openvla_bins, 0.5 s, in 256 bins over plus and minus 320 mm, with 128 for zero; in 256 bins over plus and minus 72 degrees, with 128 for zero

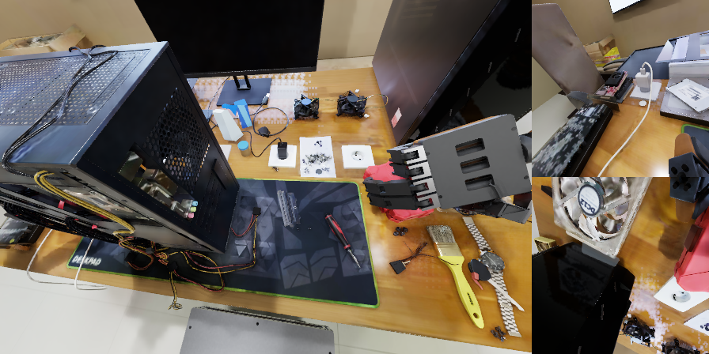R 332 25 446, 22 10 97, 92 31 -24, 79, tips -91 -65 156, -132 -157 149, -105 -175 148, -37 -90 42, -19 -109 35. L -510 -15 543, -32 -11 94, 57 -82 10, 97, tips -95 64 157, -137 165 150, -113 186 147, -37 90 43, -19 109 34. Camera 499, -12 -52 -84

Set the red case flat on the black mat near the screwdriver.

97 118 137 132 133 154 131 128 128 128 128 128 128 128 128 128 128 128 128 128 128 128 128 128 128 128 128 128 162 128 128 128 128 128 128 128 128 128 128 128 128 128 128 128
